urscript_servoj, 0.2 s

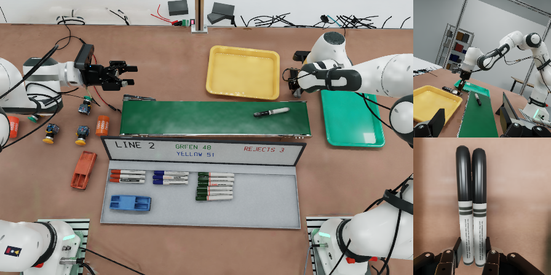R joints -7 34 14 -110 -13 143 17, 619 -445 27, 0 1 -100, -3 -100 -1, 34. L joints -13 26 11 -120 -95 87 125, 547 229 260, 0 -100 0, -94 0 35, 76. Camera 7 3 1092, 34 -3 -94, -1 -100 3
servoj([-0.1152, 0.5950, 0.2374, -1.9139, -0.2189, 2.4895, 0.3001]) # right
rq_move(158) # right
servoj([-0.2189, 0.4468, 0.1948, -2.0875, -1.6558, 1.5233, 2.1844]) # left
rq_move(38) # left

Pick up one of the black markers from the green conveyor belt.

servoj([-0.1579, 0.3883, 0.2996, -1.9541, -0.1637, 2.3167, 0.1552]) # right
rq_move(255) # right
rq_move(37) # left
